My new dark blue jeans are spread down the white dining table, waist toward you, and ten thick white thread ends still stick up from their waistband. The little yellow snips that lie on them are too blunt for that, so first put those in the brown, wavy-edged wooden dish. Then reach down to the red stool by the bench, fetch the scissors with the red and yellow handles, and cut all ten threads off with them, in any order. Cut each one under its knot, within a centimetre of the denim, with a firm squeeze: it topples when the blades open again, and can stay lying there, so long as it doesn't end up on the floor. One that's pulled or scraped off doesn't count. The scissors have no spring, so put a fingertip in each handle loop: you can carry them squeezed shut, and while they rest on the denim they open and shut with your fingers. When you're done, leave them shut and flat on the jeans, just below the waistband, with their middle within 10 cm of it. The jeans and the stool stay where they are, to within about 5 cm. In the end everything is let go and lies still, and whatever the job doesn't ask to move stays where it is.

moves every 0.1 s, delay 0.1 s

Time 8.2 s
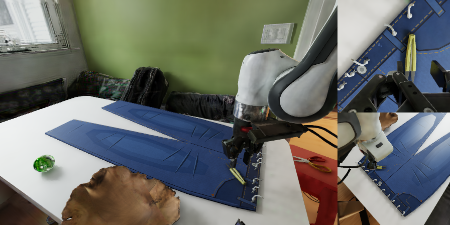C525 R557596355500600499403500476046e614439318

R500510503
R500507503
R500504503
R500502503
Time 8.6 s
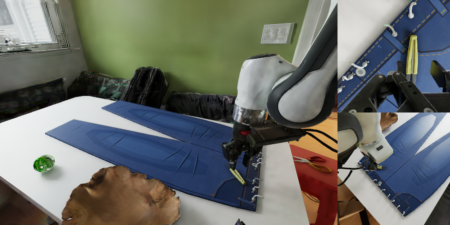C525 R557599356500600499403500476046e612441320

R500501503
hold
hold
hold
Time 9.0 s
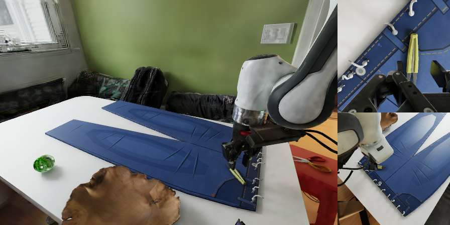C525 R557599356500600500403500477046e612441320

hold
R500503499
R500506499
R500506499
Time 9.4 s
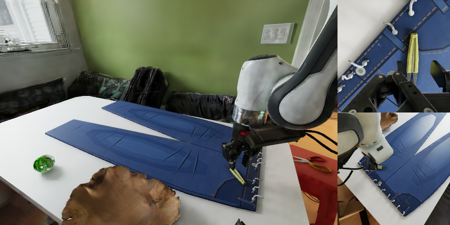C525 R557600356500600500403500477046e611441320

R499508499500499500500
R499509499
R499508499500498500500
R499509499
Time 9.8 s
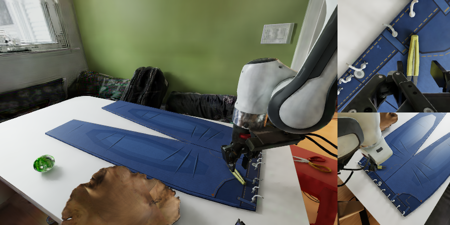C525 R557602356500600500403500476046e610443321

R499509500
R499507501
R500508501
R500508501
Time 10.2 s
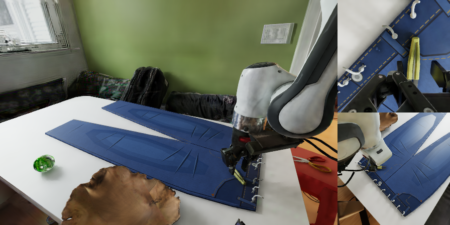C525 R557604356500600500403500476046e608444322

R500507501
R499508500
R499508500
R499507500
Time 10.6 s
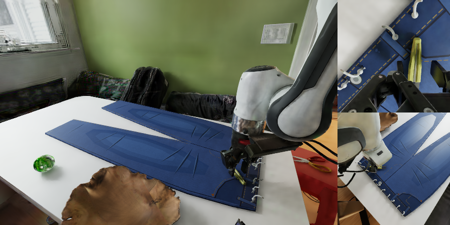C525 R557606356500600500403500476046e607445323

R500507501
R500506501
R500506501
R499506501
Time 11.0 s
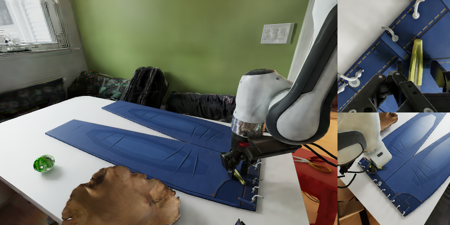C525 R557608356500600500403500476046e606447324

R499506500
R499506500
R500508500
R500510500
R500512500
R500500500
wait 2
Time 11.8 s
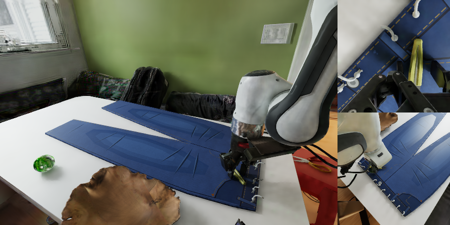C525 R556609356500600501403500475046e605447324

hold
R500499500500500500460
R500497500500500500460
R501497500500500500460
R504499499500500499467
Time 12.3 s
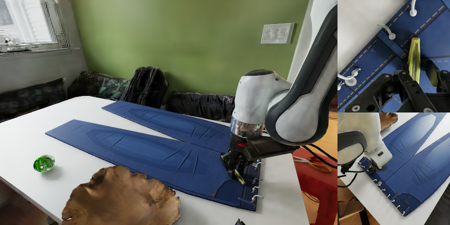C525 R555608356499600501403499475022e605447324

R505496498499500499478
R505496498499500499486
R504488498499500499486
R503480497499500499486
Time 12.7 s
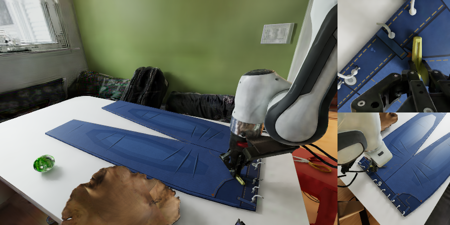C525 R555608356499600501403499475014e606446323

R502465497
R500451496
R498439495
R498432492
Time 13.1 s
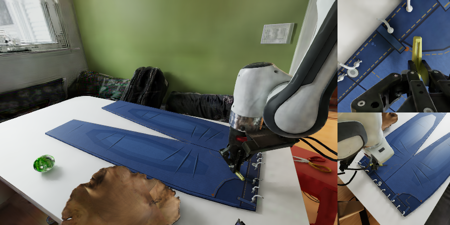C525 R554600358500600501403500475014e610443320

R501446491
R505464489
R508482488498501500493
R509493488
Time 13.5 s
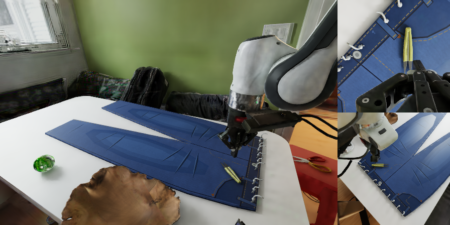C525 R552588358499600502403500474000e617437315

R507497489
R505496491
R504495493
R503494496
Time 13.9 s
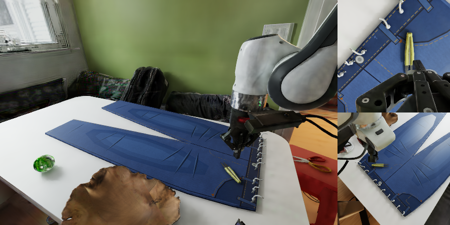C525 R553588356500600501403500476000e618436314

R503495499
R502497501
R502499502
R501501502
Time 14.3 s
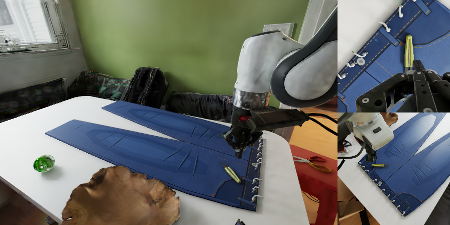C525 R554587355500600500403500476000e619435312

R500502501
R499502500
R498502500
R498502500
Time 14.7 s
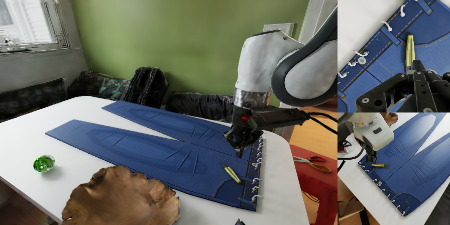C525 R555587355500600500403500475000e620435313

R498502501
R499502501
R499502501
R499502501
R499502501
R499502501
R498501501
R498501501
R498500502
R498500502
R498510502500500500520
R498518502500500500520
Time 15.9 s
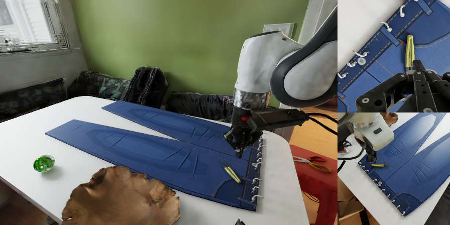C525 R554587355500600500403500475003e618436313

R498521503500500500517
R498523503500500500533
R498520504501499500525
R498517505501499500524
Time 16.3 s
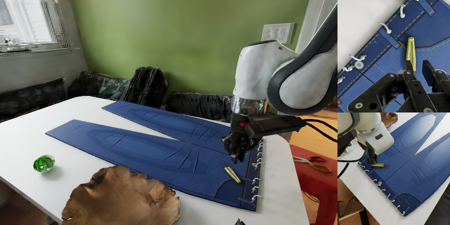C525 R554592355500600499403500475027e616438316

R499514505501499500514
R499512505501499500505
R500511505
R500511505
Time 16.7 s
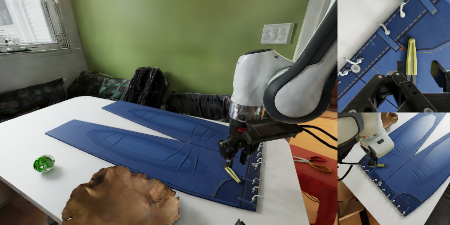C525 R554597355501600499403500475047e612440318

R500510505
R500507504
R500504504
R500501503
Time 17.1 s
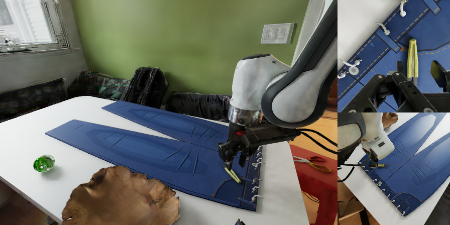C525 R554599355501600499403500475047e611442320

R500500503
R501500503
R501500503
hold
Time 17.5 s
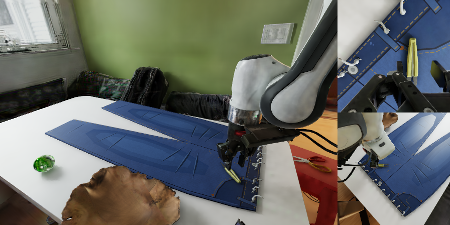C525 R553599356500600499403500475047e610442320

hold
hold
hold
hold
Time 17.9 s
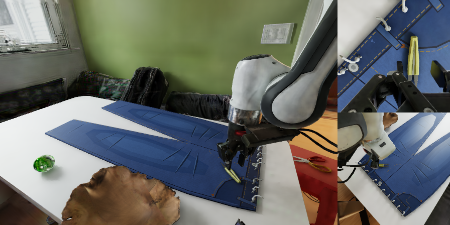C525 R554599357500600500403500474047e610442320

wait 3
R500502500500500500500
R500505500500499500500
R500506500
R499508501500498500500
